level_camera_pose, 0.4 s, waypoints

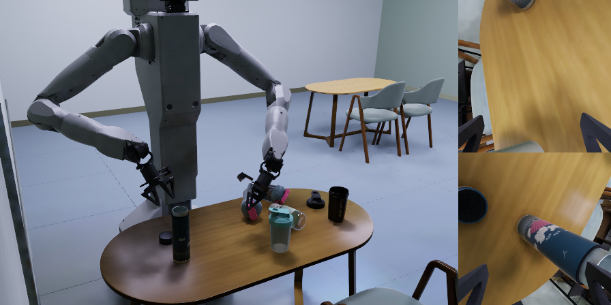R -246 723 1462, 48 85 -23, 73 -53 -44, 88. L 85 792 1538, -49 66 -57, -11 61 79, 88. Base. Head 0 64. Camera 932, 0 34 94, 100 0 0
R439681616548585477573447456088 L521698634451566443489561579088 B500500500 E500500

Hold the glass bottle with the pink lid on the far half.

R438668612564572473538440430089 L545697648469586460531549581090 B500500501
